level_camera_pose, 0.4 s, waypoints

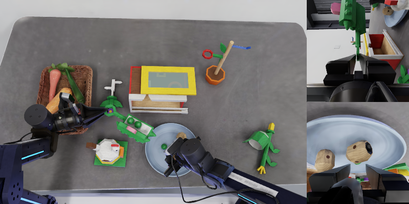R 90 823 201, -48 75 46, -69 0 -72, 32. L -130 693 290, 96 1 28, -1 100 0, 6. Camera 865, 4 90 43, 100 -4 0
R522706300452575546431500428032 L467673323596501528499600500006

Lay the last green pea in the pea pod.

R519712304452575546431500428033 L468673323596501528499600500000
